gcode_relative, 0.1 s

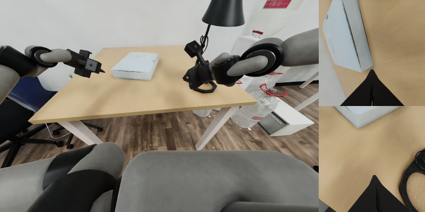R 436 -55 99, 69 42 -59, 60 -78 15, 0. L 508 339 100, 59 -40 -70, -61 34 -71, 0. Base. Camera 63 59 313, 69 0 -72, 0 -100 0

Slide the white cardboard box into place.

T1 G91 G1 X6.5 Y5.5 Z-0.7 A1.0 B-0.2 C0.2 S0.0
T2 G91 G1 X6.4 Y-1.4 Z3.8 A-2.6 B0.2 C0.4 S0.0
